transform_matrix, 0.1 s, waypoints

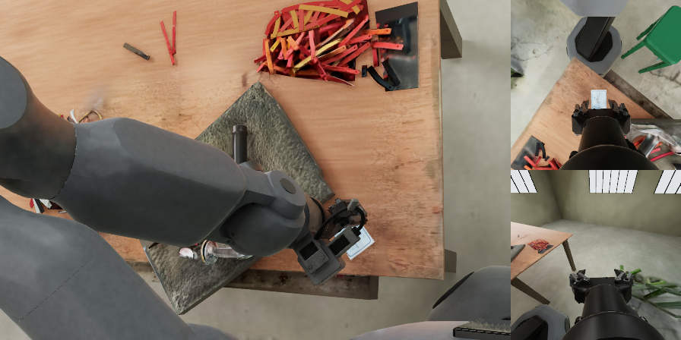R 297 -458 254, 76 28 -59, 37 -93 2, 90. L 211 260 14, 0 0 -100, -62 78 0, 61. Camera 145 -39 874, 18 48 -86, 5 -88 -47
right matrix: 0.538 0.365 0.759 0.297 0.230 -0.931 0.285 -0.458 0.811 0.021 -0.585 0.254; gripper: 0.090
left matrix: -0.783 -0.622 -0.005 0.211 -0.622 0.783 -0.001 0.260 0.004 0.003 -1.000 0.014; gripper: 0.061

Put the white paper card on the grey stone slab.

left matrix: -0.783 -0.622 -0.004 0.211 -0.622 0.783 -0.004 0.260 0.006 0.000 -1.000 0.010
